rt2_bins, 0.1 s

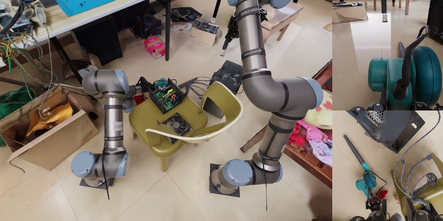R 636 -333 656, -6 29 -96, -98 -19 0, 30. L 707 89 141, 56 -70 -44, -78 -63 0, 29. Camera -187 -35 1225, 52 2 -85, 5 -100 1

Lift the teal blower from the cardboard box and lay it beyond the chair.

0 128 128 128 128 128 128 167 128 128 128 128 128 128 255
